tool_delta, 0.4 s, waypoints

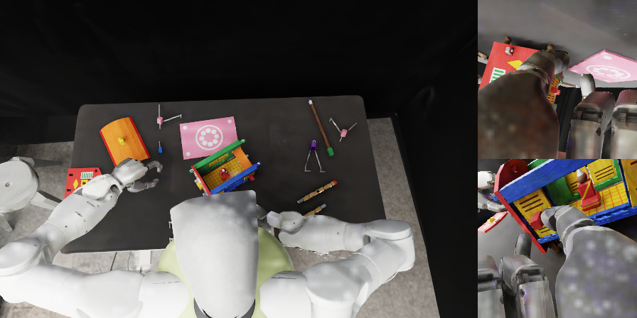R -7 1118 227, -69 -27 67, 72 -32 62, 23, tips -41 -77 199, -37 -105 197, -20 -74 103, 1 -77 96, 20 -84 87. L -281 1143 339, 53 84 14, 17 -27 95, 23, tips -44 77 198, -42 108 198, -20 74 102, 0 76 96, 18 82 86. Camera 1217, 1 94 33, 100 -1 0

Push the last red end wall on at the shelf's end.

R499512495510507481506t499502501i499498501m500500500 L554484468505511493502t500500500i500500500m500500500
